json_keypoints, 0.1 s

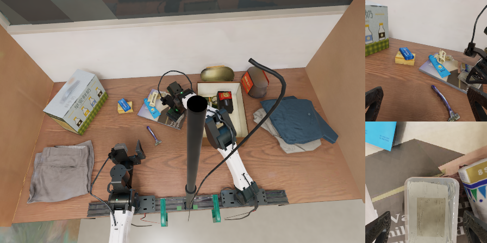R 459 41 39, 18 24 -95, 78 -63 -1, 75. L 239 250 173, 99 1 -16, 4 -98 19, 94. Camera -104 18 1007, 47 -2 -88, -6 -100 -2
{"right": {"points": [436.5, 11.8, 153.7, 421.3, 71.1, 40.0, 495.7, 11.2, 39.0]}, "left": {"points": [120.4, 248.5, 191.4, 241.3, 194.0, 183.5, 236.5, 305.8, 161.7]}}

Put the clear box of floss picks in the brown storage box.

{"right": {"points": [435.8, 14.0, 146.2, 422.7, 69.3, 31.6, 491.0, 13.4, 30.9]}}
